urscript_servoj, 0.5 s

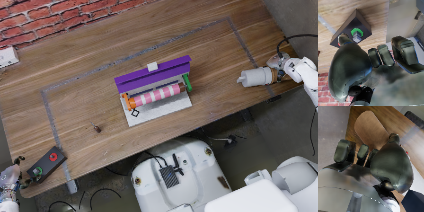R joints -77 -57 21 -97 -51 15 48, 406 -587 49, -23 -7 -97, -96 20 21, 71, tips 36 -121 244, 36 -207 245, 32 -140 150, 53 -143 142, 67 -149 120. L joints 102 69 -30 -71 7 -24 -12, 415 624 87, 16 -34 -93, 90 43 1, 91, tips -18 118 242, -20 224 237, 4 149 142, 22 153 132, 41 163 118. Camera 101 162 1357, 28 -12 -95, -39 -92 0
servoj([-1.3368, -0.9955, 0.3670, -1.6860, -0.8820, 0.2544, 0.8333]) # right
rq_move(65) # right
set_thumb([0.036, -0.121, 0.244]) # right
set_index([0.036, -0.207, 0.245]) # right
set_middle([0.032, -0.140, 0.150]) # right
set_ring([0.053, -0.143, 0.142]) # right
set_little([0.067, -0.149, 0.120]) # right
servoj([1.7765, 1.2092, -0.5243, -1.2321, 0.1244, -0.4236, -0.2181]) # left
rq_move(13) # left
set_thumb([-0.018, 0.118, 0.242]) # left
set_index([-0.020, 0.224, 0.237]) # left
set_middle([0.004, 0.149, 0.142]) # left
set_ring([0.022, 0.153, 0.132]) # left
set_little([0.041, 0.163, 0.118]) # left

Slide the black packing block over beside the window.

servoj([-1.3368, -0.9934, 0.3623, -1.6857, -0.8792, 0.2556, 0.8350]) # right
rq_move(182) # right
servoj([1.7373, 1.2250, -0.4831, -1.0964, 0.1592, -0.5592, -0.1940]) # left
rq_move(6) # left
set_index([-0.020, 0.224, 0.238]) # left
